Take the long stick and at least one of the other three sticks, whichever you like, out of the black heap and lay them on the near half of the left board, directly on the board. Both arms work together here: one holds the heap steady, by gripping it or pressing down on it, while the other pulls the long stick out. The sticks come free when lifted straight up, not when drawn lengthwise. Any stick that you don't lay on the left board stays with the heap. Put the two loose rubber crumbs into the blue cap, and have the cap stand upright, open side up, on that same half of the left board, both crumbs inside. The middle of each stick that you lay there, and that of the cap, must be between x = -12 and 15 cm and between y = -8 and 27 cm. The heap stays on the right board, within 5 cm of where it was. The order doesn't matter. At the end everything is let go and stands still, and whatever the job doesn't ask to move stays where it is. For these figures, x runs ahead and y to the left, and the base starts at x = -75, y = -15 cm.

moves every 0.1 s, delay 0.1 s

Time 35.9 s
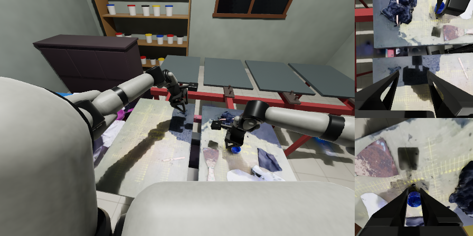C546 R564633333494600503543500590027e614549277 L513610374547587488477499403064e445555300

R499512498
R499513499
R499512501
R498512501
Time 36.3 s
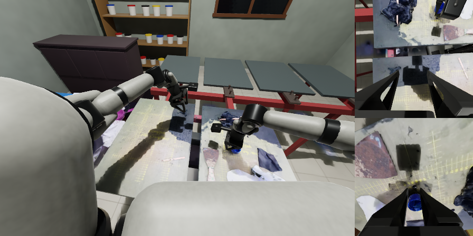C546 R564637332494600502545500590027e614551276 L513610374547587488477499403064e445555300

R498508500
R498504499
R498503500
R498503500
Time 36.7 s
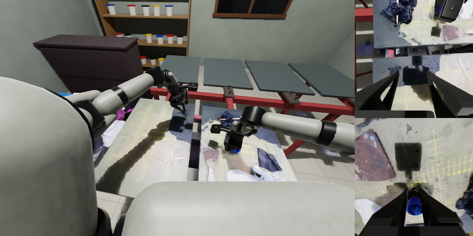C546 R564639332494600503545500590027e613552277 L513610374547587488477499403064e445555300

R498503499
R498503499
R498503500
R499503499
R499503499
R499503499
R499503499500499500479
